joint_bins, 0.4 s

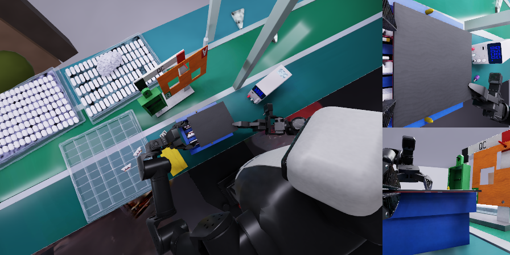R joints 35 -34 7 -103 -91 33 40, 250 -98 114, 57 82 0, 0 0 -100, 4. L joints 0 36 -12 -102 1 5 -80, 331 107 112, -10 -84 -54, -99 12 -1, 92. Camera 227 192 927, 16 -10 -98, -53 -85 0

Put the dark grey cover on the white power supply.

135 125 123 116 122 129 121 0 130 132 134 112 133 142 125 255
